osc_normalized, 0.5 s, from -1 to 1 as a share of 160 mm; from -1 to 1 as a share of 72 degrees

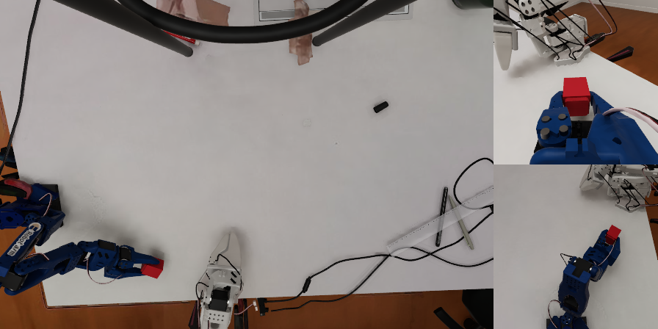R 228 -131 45, 78 -48 -42, -58 -80 -16, 30. Camera 448 295 758, 0 -26 -97, 100 -1 0

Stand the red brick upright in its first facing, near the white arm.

[-0.025, 0.023, -0.006, 0.462, 0.237, -0.229, 1.00]
